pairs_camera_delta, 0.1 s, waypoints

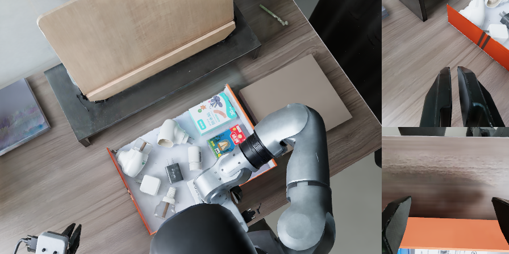R 63 183 937, 14 45 88, -88 47 -10, 80. L -227 202 837, 22 -62 75, 97 25 -8, 7. Camera 975, 0 -25 -97

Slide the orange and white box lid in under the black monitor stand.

R: position x=-9 y=-13 z=+3 rotation rx=+2.5 ry=-1.5 rz=+0.9 grip=+1 | L: position x=+0 y=+0 z=+0 rotation rx=-0.3 ry=-0.3 rz=-0.1 grip=-1
